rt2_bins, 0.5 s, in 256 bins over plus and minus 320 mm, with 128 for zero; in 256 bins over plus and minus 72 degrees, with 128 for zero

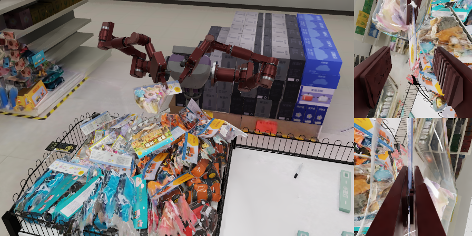R 592 -5 631, 69 53 -49, 39 30 87, 0. L 520 61 650, 84 -33 -43, -52 -31 -79, 38. Camera 1900 389 1377, -80 -20 -56, -25 97 0

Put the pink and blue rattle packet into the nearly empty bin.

0 128 128 128 128 128 128 255 140 123 119 129 125 130 152
